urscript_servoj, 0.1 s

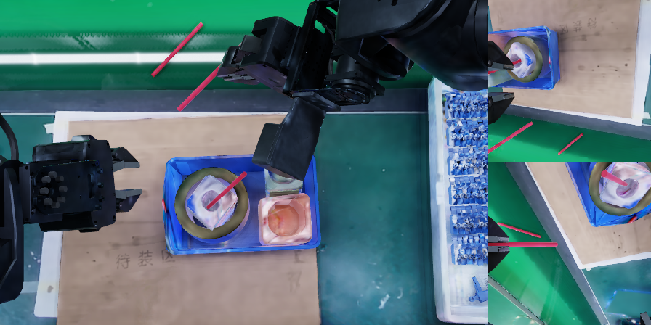R joints -116 -19 141 -110 -13 2 1, 438 50 187, 23 63 -74, 20 71 67, 4. L joints -87 63 -79 -151 -95 -82 -4, 293 161 227, 26 -22 -94, 96 7 25, 23. Camera 157 4 844, 24 5 -97, 1 -100 -4
servoj([-2.0205, -0.3312, 2.4649, -1.9124, -0.2250, 0.0413, 0.0191]) # right
rq_move(246) # right
servoj([-1.5225, 1.1048, -1.3817, -2.6353, -1.6643, -1.4290, -0.0783]) # left
rq_move(199) # left

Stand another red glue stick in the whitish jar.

servoj([-2.1273, -0.2840, 2.4805, -2.0729, 0.0133, 0.1511, 0.0482]) # right
rq_move(255) # right
rq_move(197) # left
